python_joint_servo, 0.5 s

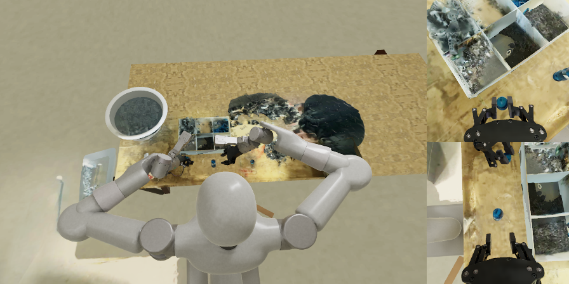R joints 100 48 -101 -108 62 41 41, 375 -23 81, 1 57 -82, 100 -1 0, 32. L joints -84 71 89 -128 -115 46 36, 399 161 49, 48 -30 -83, -53 -85 0, 19. Camera -95 45 1158, 46 -2 -89, -5 -100 -1
right.servo_j([1.742, 0.843, -1.758, -1.891, 1.090, 0.711, 0.719])
right.gripper.move(0.032)
left.servo_j([-1.458, 1.236, 1.555, -2.236, -1.999, 0.806, 0.631])
left.gripper.move(0.019)

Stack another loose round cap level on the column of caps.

right.servo_j([1.756, 0.927, -1.790, -1.904, 1.031, 0.663, 0.787])
right.gripper.move(0.033)
left.servo_j([-1.483, 1.224, 1.531, -2.210, -1.875, 0.895, 0.429])
left.gripper.move(0.007)
